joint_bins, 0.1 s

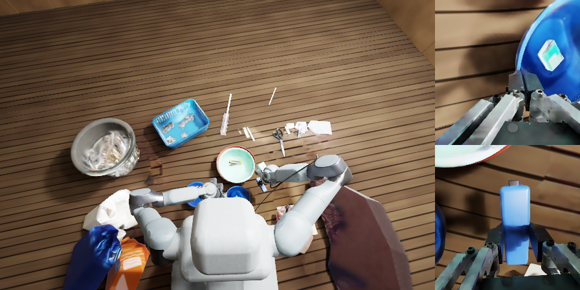R joints 25 43 -116 100 114 -24 22, 327 -284 133, 1 1 -100, 43 -90 0, 30. L joints 25 -55 62 -102 -125 12 -49, 241 -35 117, -1 -36 -93, 0 -93 36, 2. Camera 30 13 1517, 40 0 -92, -3 -100 -1

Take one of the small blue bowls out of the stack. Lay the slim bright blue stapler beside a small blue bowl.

123 126 127 125 128 134 127 0 128 120 128 133 127 126 125 0
